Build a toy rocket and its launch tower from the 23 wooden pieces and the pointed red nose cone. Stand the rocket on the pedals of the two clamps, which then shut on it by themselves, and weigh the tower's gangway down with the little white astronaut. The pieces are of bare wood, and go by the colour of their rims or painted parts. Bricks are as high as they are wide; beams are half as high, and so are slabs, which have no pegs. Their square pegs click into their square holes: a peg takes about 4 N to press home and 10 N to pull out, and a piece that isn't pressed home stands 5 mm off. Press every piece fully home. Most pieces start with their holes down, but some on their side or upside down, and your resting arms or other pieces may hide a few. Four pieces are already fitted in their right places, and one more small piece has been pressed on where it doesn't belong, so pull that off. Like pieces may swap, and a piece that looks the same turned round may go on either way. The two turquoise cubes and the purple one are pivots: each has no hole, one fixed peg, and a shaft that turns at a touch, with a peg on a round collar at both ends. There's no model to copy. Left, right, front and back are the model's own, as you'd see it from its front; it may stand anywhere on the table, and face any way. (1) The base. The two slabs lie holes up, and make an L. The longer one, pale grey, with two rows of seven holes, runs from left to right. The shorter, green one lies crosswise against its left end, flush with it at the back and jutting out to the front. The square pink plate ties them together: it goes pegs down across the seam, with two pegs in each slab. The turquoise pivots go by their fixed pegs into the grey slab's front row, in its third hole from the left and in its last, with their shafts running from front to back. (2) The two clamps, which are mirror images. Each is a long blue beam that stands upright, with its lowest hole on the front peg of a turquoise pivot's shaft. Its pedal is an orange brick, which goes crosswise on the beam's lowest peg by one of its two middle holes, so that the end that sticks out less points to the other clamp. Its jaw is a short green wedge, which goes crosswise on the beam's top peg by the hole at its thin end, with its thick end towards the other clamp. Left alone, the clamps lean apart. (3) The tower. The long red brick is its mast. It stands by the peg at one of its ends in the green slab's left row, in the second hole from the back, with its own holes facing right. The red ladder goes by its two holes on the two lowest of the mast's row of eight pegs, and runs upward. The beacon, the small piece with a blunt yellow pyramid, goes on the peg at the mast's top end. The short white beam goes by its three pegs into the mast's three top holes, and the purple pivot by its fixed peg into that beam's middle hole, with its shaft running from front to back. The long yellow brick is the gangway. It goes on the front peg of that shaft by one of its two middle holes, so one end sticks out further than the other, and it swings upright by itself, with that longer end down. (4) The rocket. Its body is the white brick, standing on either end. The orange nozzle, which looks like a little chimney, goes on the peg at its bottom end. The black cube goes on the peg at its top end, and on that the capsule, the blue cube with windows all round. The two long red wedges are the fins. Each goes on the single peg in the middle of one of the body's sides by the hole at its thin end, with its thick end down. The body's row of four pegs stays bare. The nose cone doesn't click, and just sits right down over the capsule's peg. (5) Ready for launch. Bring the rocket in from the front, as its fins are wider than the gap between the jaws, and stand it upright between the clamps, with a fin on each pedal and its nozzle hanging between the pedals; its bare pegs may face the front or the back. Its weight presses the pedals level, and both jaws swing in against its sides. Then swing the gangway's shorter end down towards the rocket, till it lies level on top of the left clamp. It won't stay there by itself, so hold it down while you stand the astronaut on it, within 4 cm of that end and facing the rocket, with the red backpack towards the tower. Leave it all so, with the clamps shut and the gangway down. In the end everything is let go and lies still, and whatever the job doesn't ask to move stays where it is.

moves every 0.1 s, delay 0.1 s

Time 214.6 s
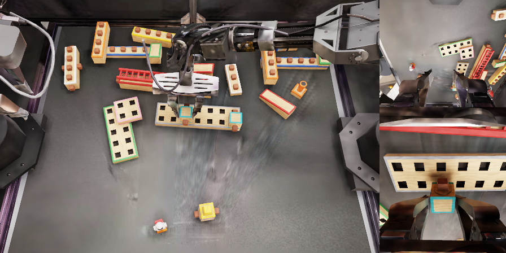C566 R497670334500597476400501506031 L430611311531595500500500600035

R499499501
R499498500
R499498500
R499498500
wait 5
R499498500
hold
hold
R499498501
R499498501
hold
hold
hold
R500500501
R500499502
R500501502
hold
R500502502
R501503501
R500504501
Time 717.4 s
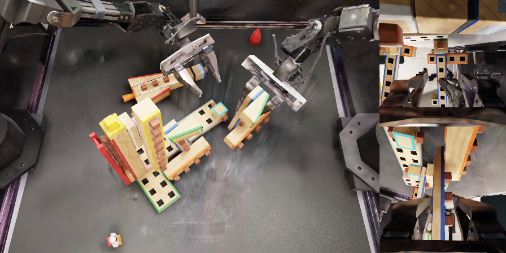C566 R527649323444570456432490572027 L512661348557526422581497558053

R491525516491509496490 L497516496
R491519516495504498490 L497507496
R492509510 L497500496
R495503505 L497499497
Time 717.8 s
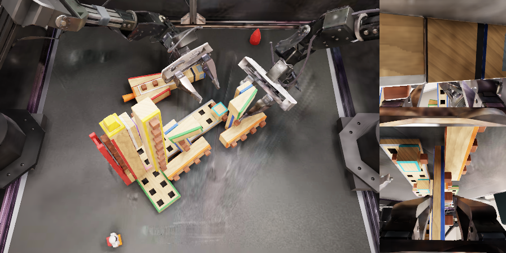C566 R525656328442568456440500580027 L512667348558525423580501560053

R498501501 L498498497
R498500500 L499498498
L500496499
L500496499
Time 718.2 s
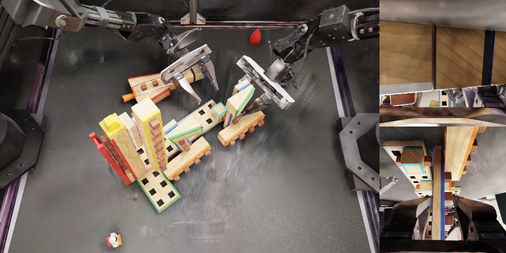C566 R525656329442568456440500580027 L512667347558525423580501560053

L500496499
L501497500
L501496500
L501496500
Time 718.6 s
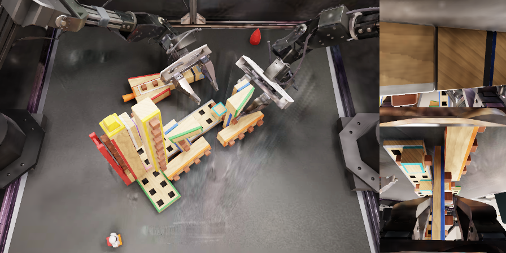C566 R524656329441568455440500580027 L512667347558525422580501560053

L501498500
hold
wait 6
L506501493
L511504487501499500500
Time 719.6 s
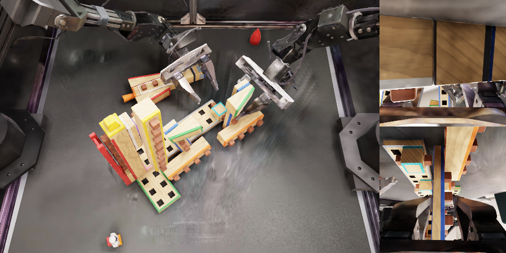C566 R524656329441568455440501580027 L512667347558525423580501560053

L510504487
L510504484
L508505486
L508506487
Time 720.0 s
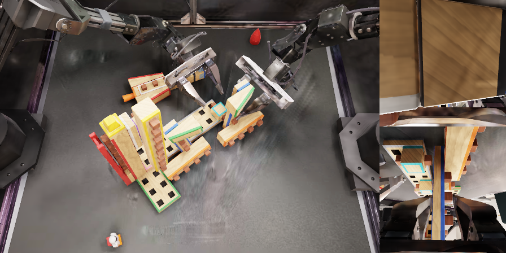C566 R524656329441568455440501580027 L515667344559526423579499561053

L507507486
L505507490
L504508490
L504509490
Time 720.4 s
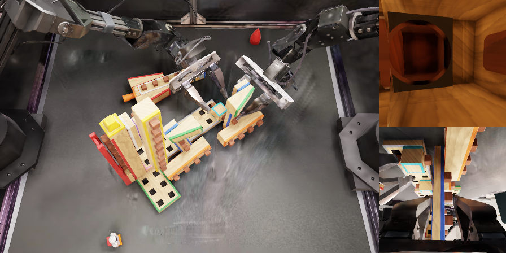C566 R524656329441568455440501580027 L518667341559526423579499561053

L505510490
L504512489
L503511492
L501510494
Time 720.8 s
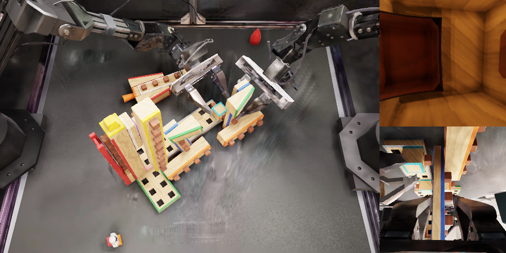C566 R524656329441568455440501580027 L519667339559526424579498561053

L500510496
L499511496
L500510496
L499511496
L500507497
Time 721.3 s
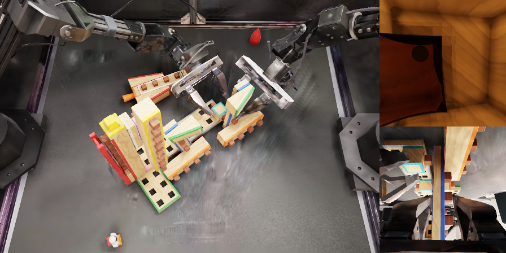C566 R524656329441568455440501580027 L519668338559526423579499561053

L500505497
L500503499
hold
hold
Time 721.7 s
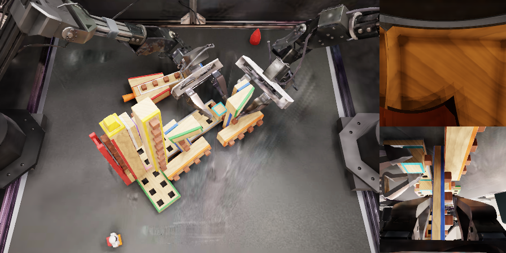C566 R524656329441568455440500580027 L519670337558526423580500561053

hold
hold
L500499501500500500460
L500499500500500500460
L500500500500500500460
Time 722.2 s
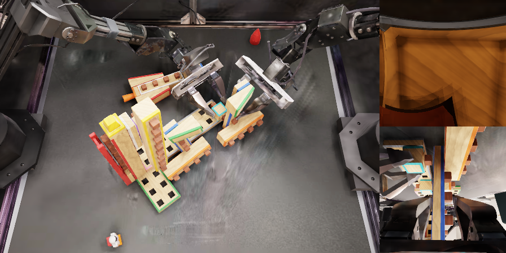C566 R524656329441568455440500580027 L519670337559526423580500561036

L500499500500500500470
L500499500500500500470
L500499501500500500470
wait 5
R500500501
hold
R499500502
R499500502
R499501502
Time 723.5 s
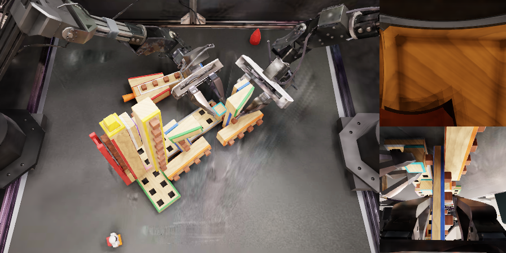C566 R524656329441568456440500580027 L519670337558526423580500560031

R499501502
hold
R499501501
R499501502
